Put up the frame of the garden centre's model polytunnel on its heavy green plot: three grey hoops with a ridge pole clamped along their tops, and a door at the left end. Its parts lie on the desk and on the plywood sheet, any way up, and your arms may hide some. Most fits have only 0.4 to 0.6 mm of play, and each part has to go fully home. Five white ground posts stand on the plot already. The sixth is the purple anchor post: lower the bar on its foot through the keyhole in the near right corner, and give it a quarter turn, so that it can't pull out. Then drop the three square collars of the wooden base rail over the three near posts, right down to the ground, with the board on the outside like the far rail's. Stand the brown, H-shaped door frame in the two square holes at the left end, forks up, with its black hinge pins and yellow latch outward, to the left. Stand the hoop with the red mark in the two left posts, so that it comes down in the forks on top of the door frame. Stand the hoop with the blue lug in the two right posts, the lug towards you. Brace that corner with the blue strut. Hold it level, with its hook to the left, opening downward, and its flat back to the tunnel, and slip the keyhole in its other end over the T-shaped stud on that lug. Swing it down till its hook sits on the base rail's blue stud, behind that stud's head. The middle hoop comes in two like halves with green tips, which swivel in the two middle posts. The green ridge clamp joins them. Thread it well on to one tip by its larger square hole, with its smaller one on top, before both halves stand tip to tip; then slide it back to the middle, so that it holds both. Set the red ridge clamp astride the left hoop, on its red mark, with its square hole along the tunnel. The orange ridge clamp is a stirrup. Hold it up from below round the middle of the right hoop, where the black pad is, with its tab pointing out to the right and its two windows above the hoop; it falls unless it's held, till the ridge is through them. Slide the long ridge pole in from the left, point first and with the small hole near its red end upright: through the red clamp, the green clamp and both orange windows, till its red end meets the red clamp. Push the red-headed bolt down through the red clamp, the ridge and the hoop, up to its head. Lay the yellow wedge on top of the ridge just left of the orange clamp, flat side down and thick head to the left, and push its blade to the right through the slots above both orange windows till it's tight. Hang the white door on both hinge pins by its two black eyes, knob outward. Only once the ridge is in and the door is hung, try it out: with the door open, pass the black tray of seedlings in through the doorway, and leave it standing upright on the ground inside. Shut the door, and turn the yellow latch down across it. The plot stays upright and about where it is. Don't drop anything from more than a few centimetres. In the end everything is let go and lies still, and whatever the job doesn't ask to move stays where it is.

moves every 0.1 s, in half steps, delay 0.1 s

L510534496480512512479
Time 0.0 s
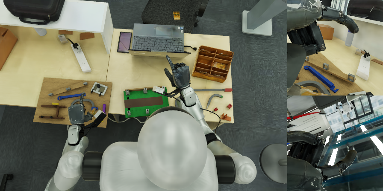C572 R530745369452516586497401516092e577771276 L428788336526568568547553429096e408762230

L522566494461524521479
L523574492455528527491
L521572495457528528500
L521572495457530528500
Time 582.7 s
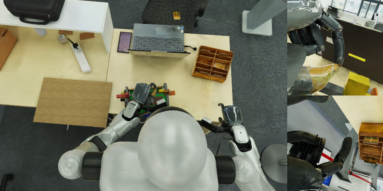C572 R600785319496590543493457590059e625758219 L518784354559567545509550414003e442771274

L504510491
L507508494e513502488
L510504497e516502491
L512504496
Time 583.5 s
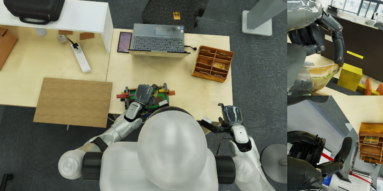C572 R600785319496590543493457590059e625758219 L521785353559567545509550414003e445771272

L511502500
L511502500
L513502499
L500500500
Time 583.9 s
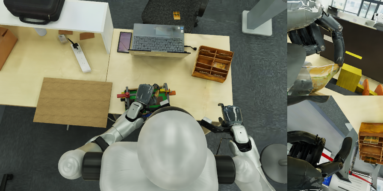C572 R600785319496590543493457590059e625758219 L522785353559567546510550414003e446771273

L500500500500500500500
hold
hold
hold
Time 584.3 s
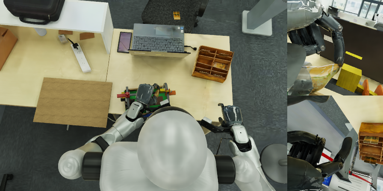C572 R600785319496590543493457590059e625758219 L522785354559567546510550414003e446771273

hold
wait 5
L509502499
L509502499
L509500499
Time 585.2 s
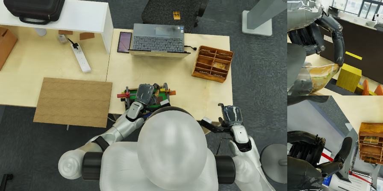C572 R600785319496590543493457590059e625758219 L522785354559566546511550414003e447771273

L505502498
L505502498
L503502497
L503502497
L503502497
L503502497
L501502496
L501502496
L503502497
L503502497
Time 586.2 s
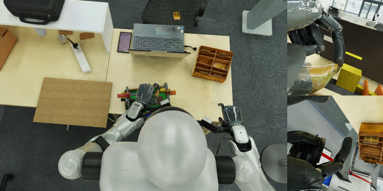C572 R600785319496590543493457590059e625758219 L522785354559566546511550414003e447771273

L503502497
L505502498
L505502498
L500500500
hold
L499500497
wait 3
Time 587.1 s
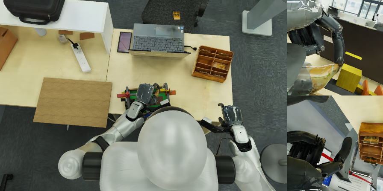C572 R600785319496590543493457590059e625758219 L522785354559566546510550414003e447771273

hold
hold
L488500497
L474500496
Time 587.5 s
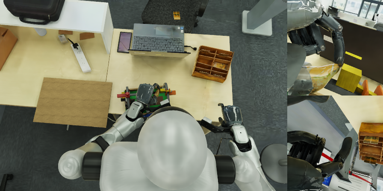C572 R600785319496590543493457590059e625758219 L522784354559566546510550414003e445771273

L438484488501500509540
L409468481500500517540
L382464477499498523540
L375470474498500527530
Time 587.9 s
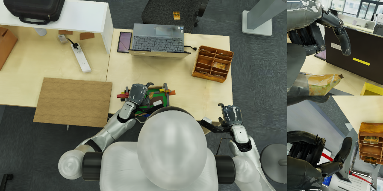C572 R600785319496590543493457590059e625758219 L510778351555570545506551414039e433771270

R500500500498500499505 L370478474497500529519
R500500500498500499505 L368484474499500530507
L367496473499502530500e392460457
L365506472497502529500e395452454
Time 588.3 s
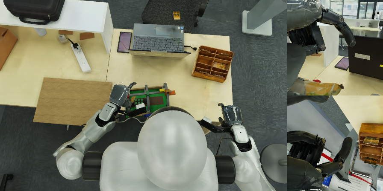C572 R600786319497591542493458590059e625758219 L485773346542579544496550414061e411766265

R500500500500500500505 L371520468497500529500
R500500500500500500505 L371528468497502529500
R500500500500500500505 L373538469497502529500
L374544471496502531500
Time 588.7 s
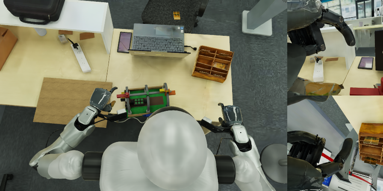C572 R600785319497591542493458590062e625758219 L460775340527586543486548413061e392755256

L377554468495502528500
L378560471495500528500
L426542479495500517500
L474516490497500507500
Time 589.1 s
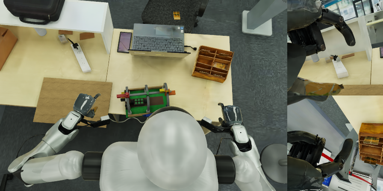C572 R600785319497591542493458590063e625758219 L438784335512590541478543413061e380742250

L496502499
hold
hold
hold
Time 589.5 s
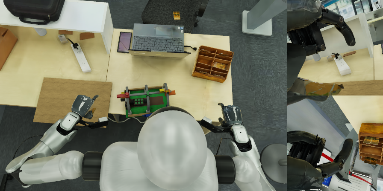C572 R600785319497591542493458590063e625758219 L437785334511591541477542412061e379740250

hold
hold
hold
hold
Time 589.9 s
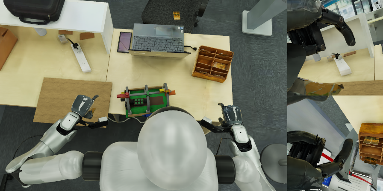C572 R600785319497591542493458590063e625758219 L436785334511591541477542412061e379740250

hold
hold
hold
hold
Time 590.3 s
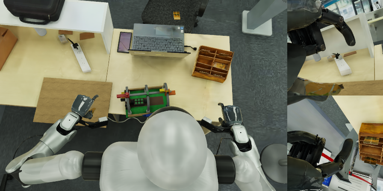C572 R600785319497591542493458590063e625758219 L436785335511591541477542412061e379740250

hold
hold
hold
hold
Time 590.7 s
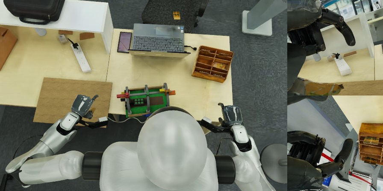C572 R600785319497591542493458590063e625758219 L436785335511591541477542412061e379740250

done
